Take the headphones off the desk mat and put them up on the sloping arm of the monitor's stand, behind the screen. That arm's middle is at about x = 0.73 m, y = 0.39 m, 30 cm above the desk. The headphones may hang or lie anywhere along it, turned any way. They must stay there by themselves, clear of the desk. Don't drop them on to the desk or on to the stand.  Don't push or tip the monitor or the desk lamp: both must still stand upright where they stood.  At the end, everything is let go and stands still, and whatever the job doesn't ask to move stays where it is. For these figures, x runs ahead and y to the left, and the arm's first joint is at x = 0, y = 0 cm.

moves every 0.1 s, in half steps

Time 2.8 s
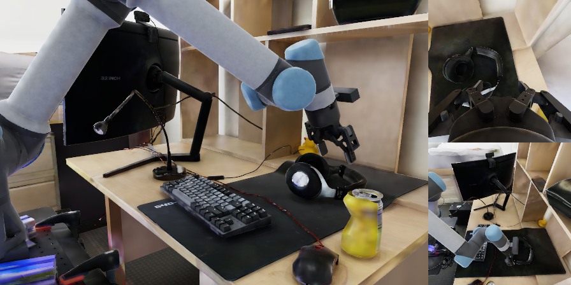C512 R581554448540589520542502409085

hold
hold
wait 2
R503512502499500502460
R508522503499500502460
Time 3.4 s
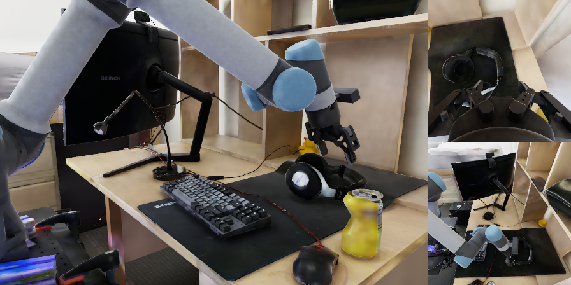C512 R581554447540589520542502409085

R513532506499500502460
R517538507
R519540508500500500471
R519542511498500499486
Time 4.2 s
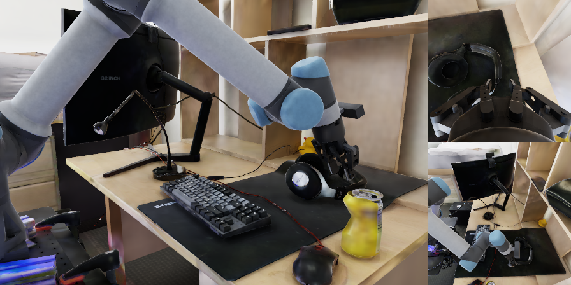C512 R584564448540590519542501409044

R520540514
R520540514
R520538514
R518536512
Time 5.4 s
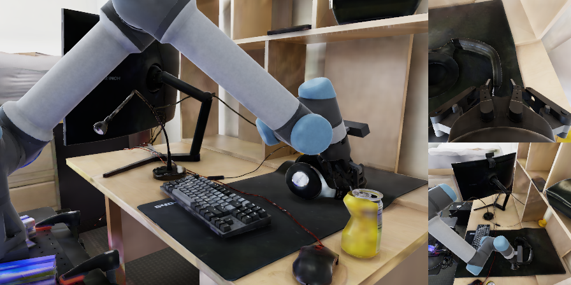C512 R590576450540590519542501409044

R509514511
R508512510
R508512510
R506510509
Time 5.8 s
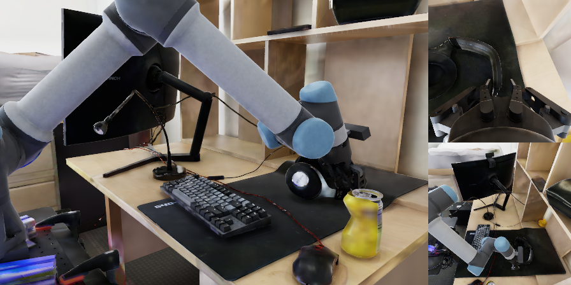C512 R591578450540590519542501409044

R506508509
R506508509
R504506508
R504506508
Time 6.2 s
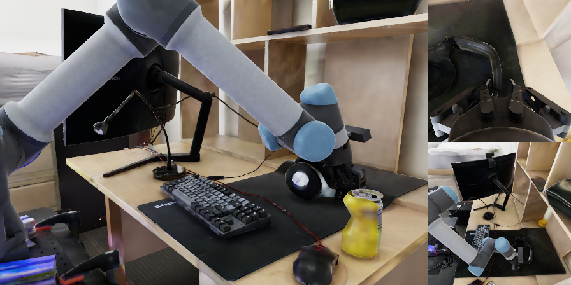C512 R591579451540590519542501409044

R504506508
R504506508
R504504508
R503504509
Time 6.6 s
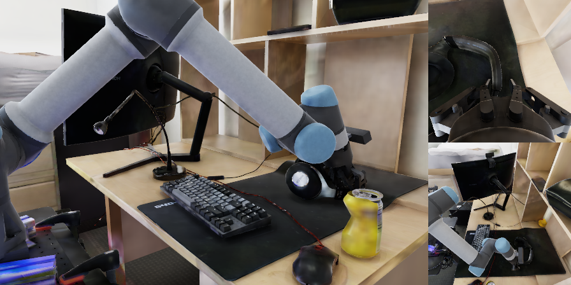C512 R592580451540590519542501409044

R503504509
R503504509
R504506508
R506506509
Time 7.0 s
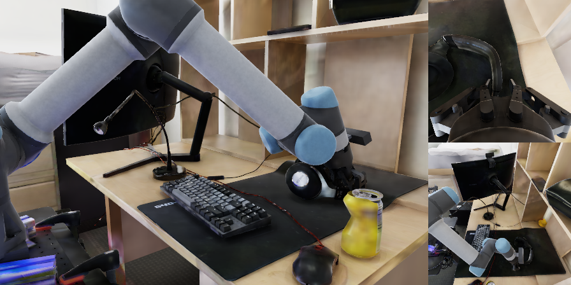C512 R592581451540590519542501409044

R504504508
R504502508
R502500508
R502498508
R500498507
R501498506
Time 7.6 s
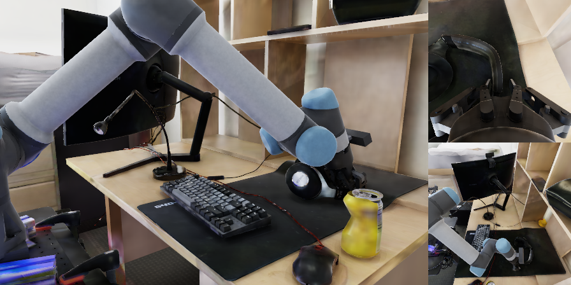C512 R592581451540590519542501409044

R501498506
hold
hold
hold
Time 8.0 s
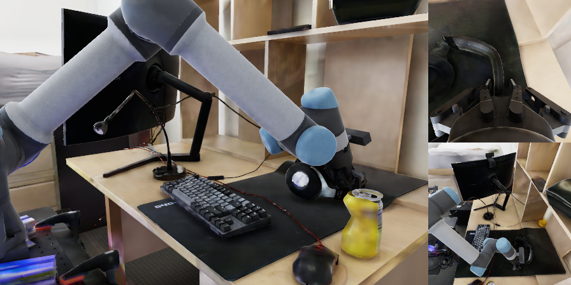C512 R592581452540590519542501409044

hold
hold
R499500497501500503460
R499500497501500503460
R499500497501500503460
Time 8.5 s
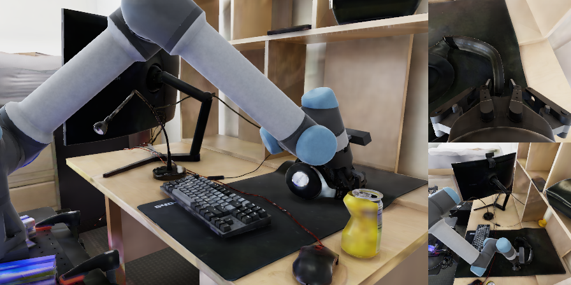C512 R592581452539590519542501409038

hold
R501500496500500500467
R501500496500500500482
R501500496498500499488
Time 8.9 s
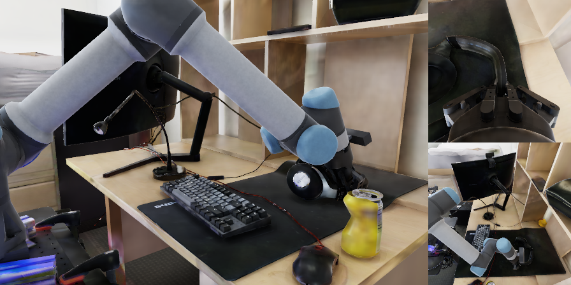C512 R592581452539590520542502409012

R501500496498500499488
R501500498498500499488
R501500498
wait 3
R496480499
R494460498
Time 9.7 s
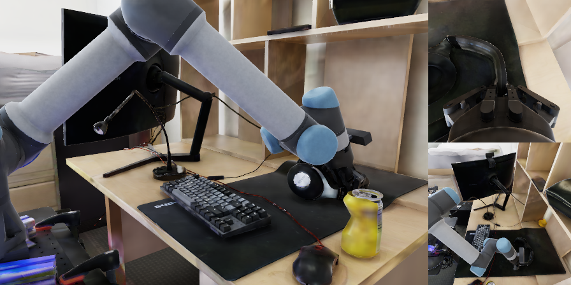C512 R593581452539590519542501409012

R473428494
R455398491
R426378484
R405368479
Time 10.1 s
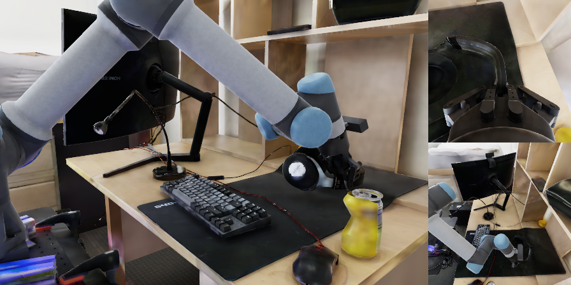C512 R589573451539590519542501409012

R420396482
R440426488
R466456493
R482474498
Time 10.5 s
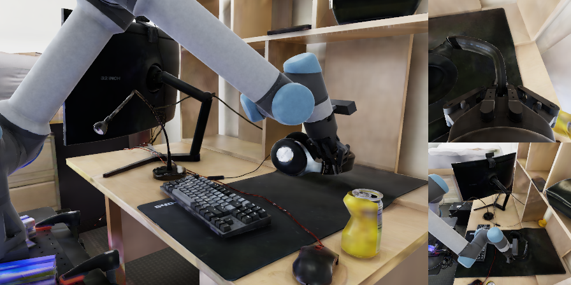C512 R580562449539590518542500409012

R493484500
R496488502
R499490502
R499494502
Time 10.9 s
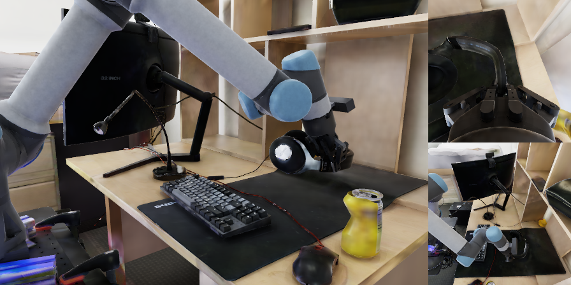C512 R579560449539590519542501409012

hold
hold
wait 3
R500500507502500501490
R492494529504498505490
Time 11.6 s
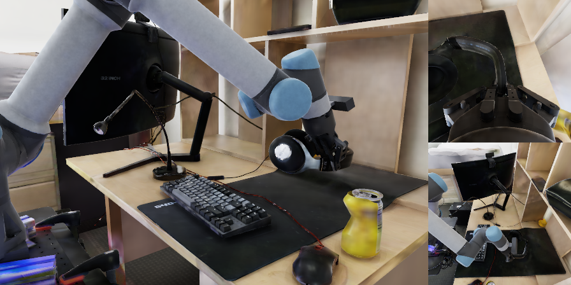C512 R579560449539590519542501409012

R483484561506494509490
R469470602510490517490
R449454645512486525490
R426436682513484531490
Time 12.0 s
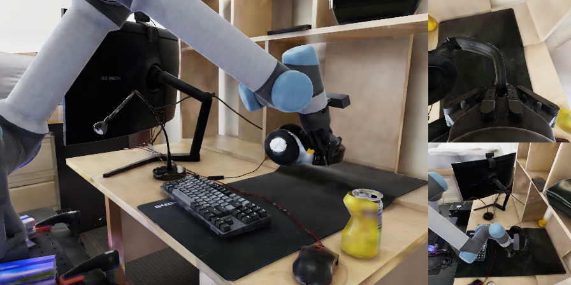C512 R576558456534591523544506410012

R400418710516482537490
R414430672511486530490
R394418684511486534490
R370404694510484538490
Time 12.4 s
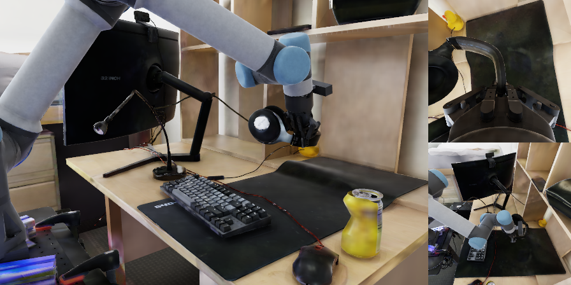C512 R566550478519594530548517414012

R391420656509488530490
R363404673508486537490
R336390679506486541490
R363408644505488532490
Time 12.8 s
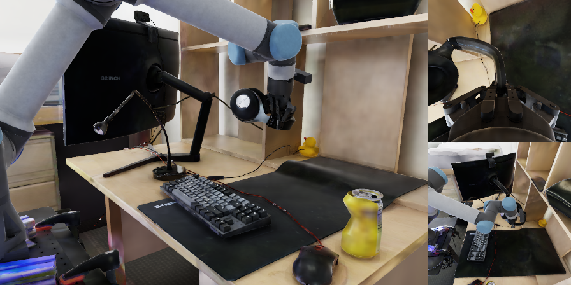C512 R549538501501594534549529418012

R337392650504486537490
R318382649503486538490
R351404619501490530490
R332394618501490534490
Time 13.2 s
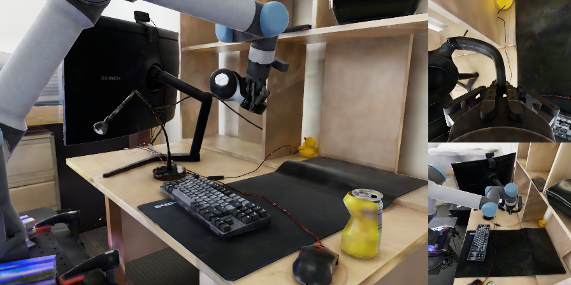C512 R530526518485593535548537421012

R323390609498490535490
R314386605498490535490
R318388593496490534490
R340402577495492528490
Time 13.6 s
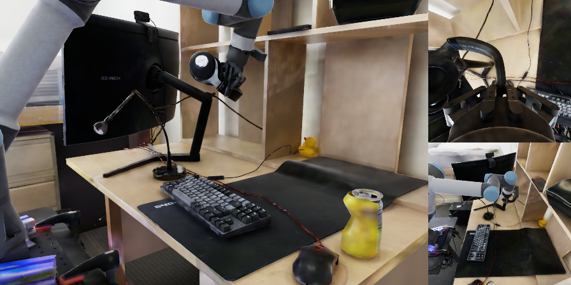C512 R509514530470590533545543422012

R377424556495494521490
R417448536498496513490
R451468522500496507490
R472482512
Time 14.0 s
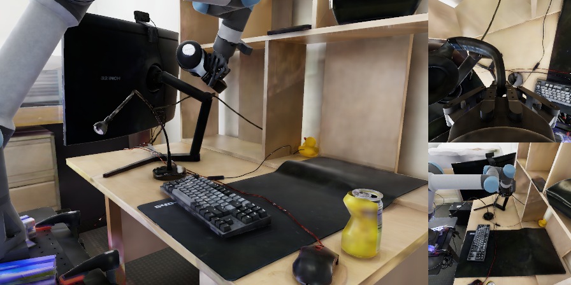C512 R498507535463588531543545422011

R484488509
R491492506
R494492505
R495494504
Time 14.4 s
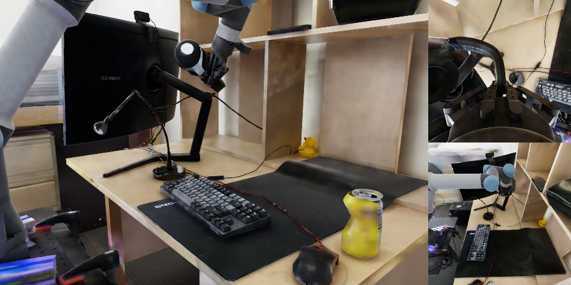C512 R497507535463588531543546422011

R498496503
hold
hold
hold
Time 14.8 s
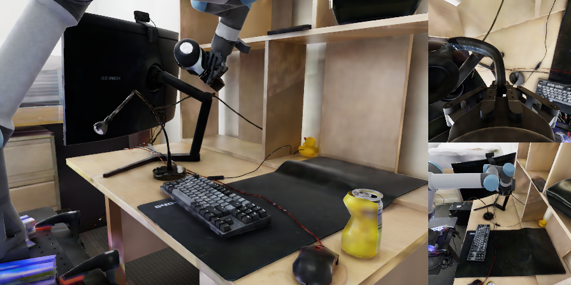C512 R496506536463588531544546423011

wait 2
R506506509
R509512518
R515518527
R518522534
R520526538
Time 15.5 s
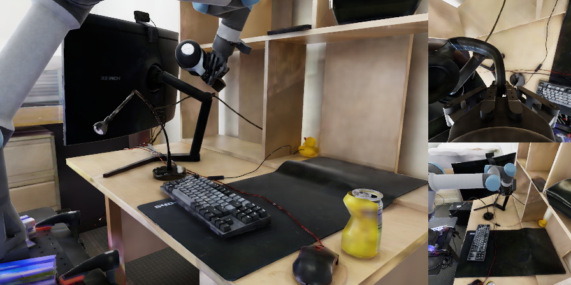C512 R498507539463588531544546423011

R521528541
R521528541499502502490
R518526537
R514530536
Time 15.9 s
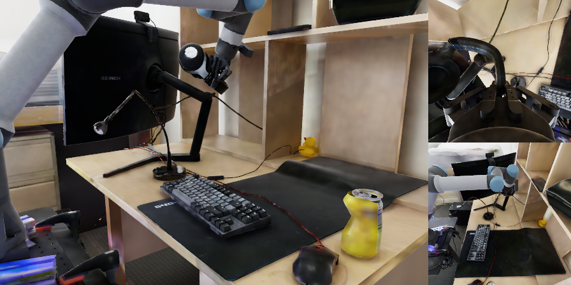C512 R500509543463588531544546423011

R511532537
R511536537
R510538538
R510538538
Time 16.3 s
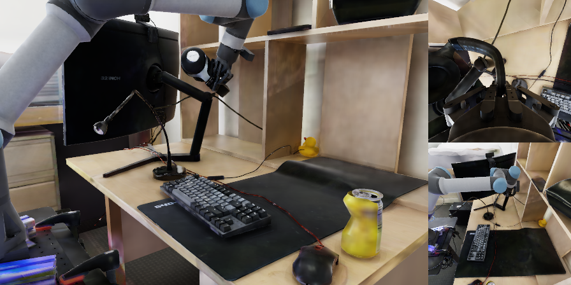C512 R501512547463588531544546423011

R510538538
R509538540
R509534533
R501536527
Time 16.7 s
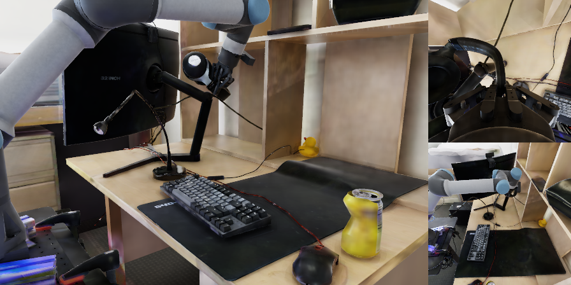C512 R502516552463588531544546423011

R491540520
R484544516
R478548514
R477550513
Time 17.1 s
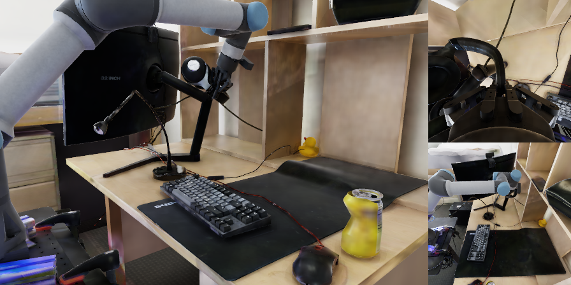C512 R501519554463588531544546423011

R475548512
R473546511
R477540509
R476536507
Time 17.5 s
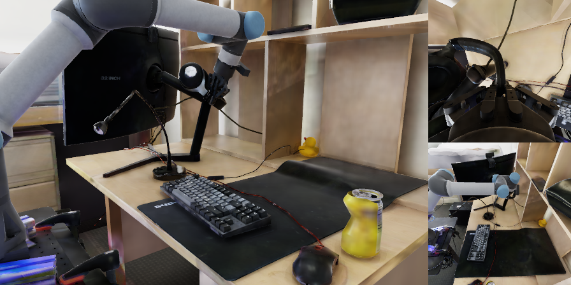C512 R499525555463588531544546423011

R477532506
R478530504
R479528503
R480526501
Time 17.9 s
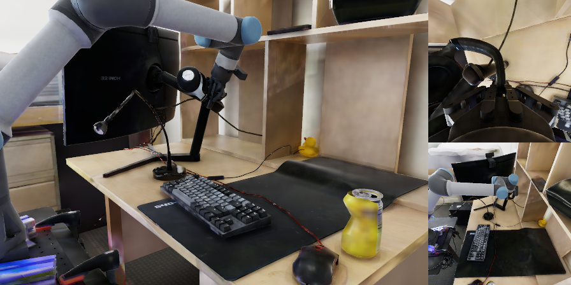C512 R496528556463588531544546423011

R482524502
R483522500
R484522501
R486520500
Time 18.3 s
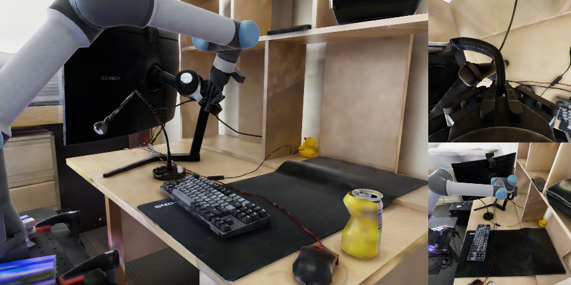C512 R494531556463587531544546423011

R486518500
R488516499
R488514499
R490514500
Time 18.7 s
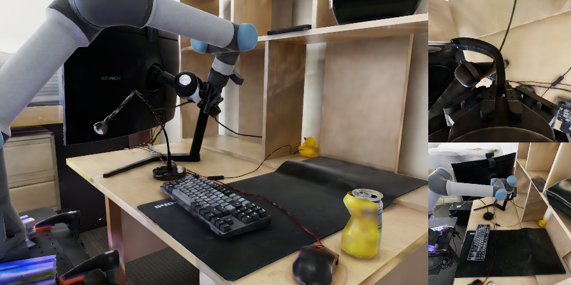C512 R493532556463588531544546423011

R490512500
R490512500
R491510499
R491510499
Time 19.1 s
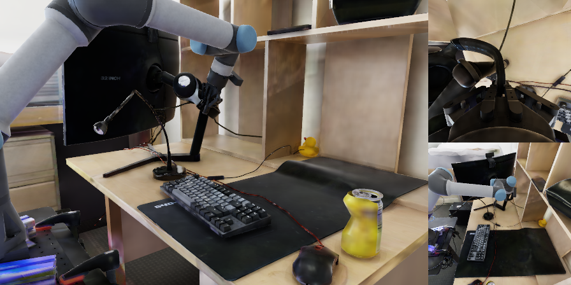C512 R492533556463588531544546423011

R491510499
R490512500
R490512500
R490512500
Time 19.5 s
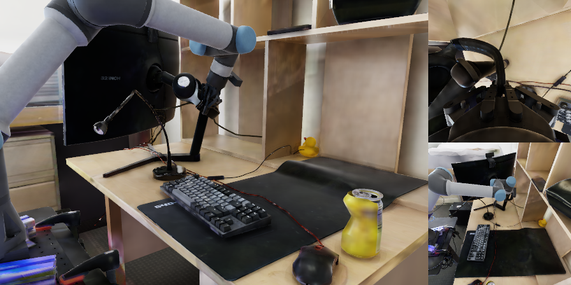C512 R492534556463588532544546423011

R490512500
R490512500
R490514500
R490512500
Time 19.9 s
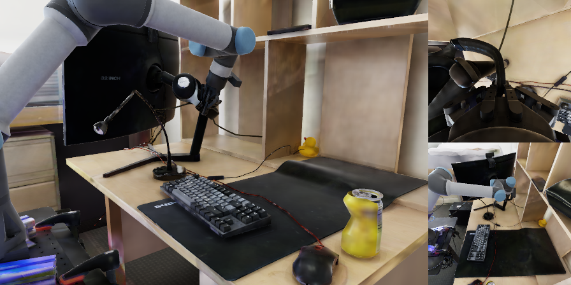C512 R491534557463587532544546423011

R490512500
R491510499
R493508500
R493508500
R493508500
R494508498
R494508498
R494508498
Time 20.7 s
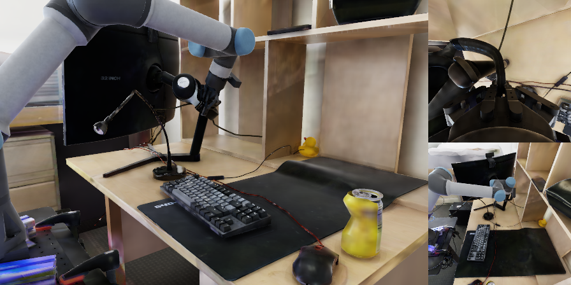C512 R491535557463587532543546423011

R498504499497502501519
R500500500497502501519
R501498498497502501519
R503498499499500502519
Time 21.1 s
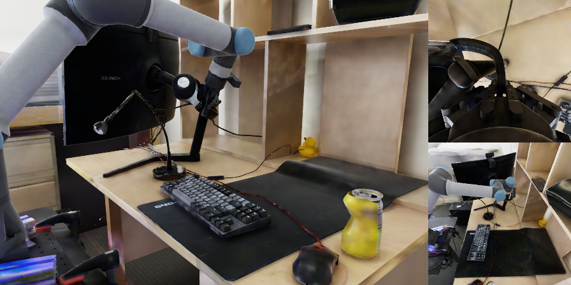C512 R491535557463588531543546422023

R504500498500500500513
R504500498
R506502495
R507500493
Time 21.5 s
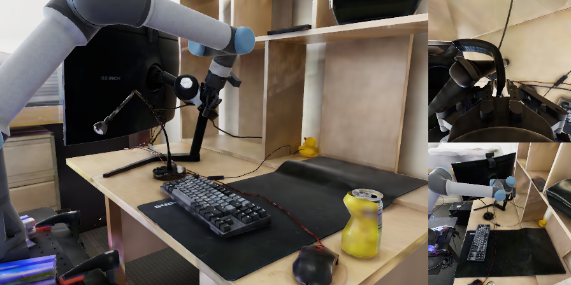C512 R491534557463588531543546422030

R510494490
R515488486
R518474481
R525462478
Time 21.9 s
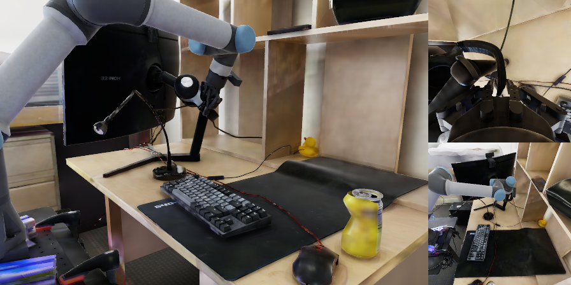C512 R491533556463588531543546422030

R534440472
R540422467
R546406461
R551394457
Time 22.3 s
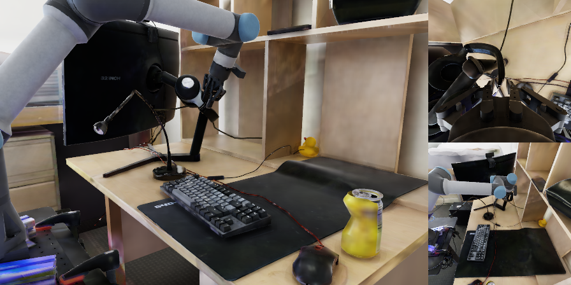C512 R495525552463588531543546422030

R541416465
R531440475
R521466483
R514482490
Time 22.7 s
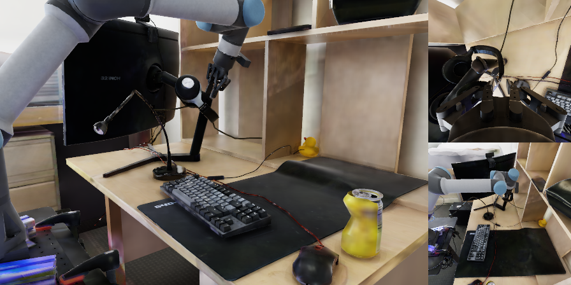C512 R498517550463588531543546422030

R510490492
R509496494
R508498496
R505500496
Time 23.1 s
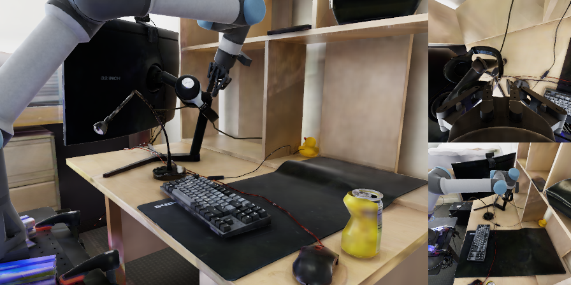C512 R499516549463588531543546422030

R504500498
hold
hold
hold
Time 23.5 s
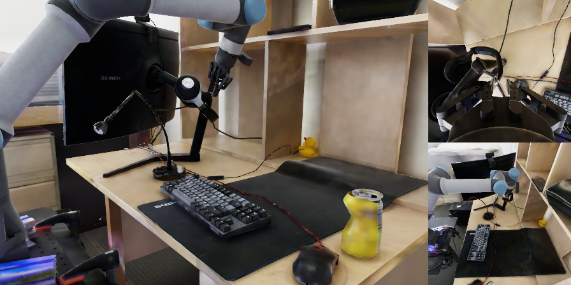C512 R500516549464588531543546422030

hold
hold
hold
hold
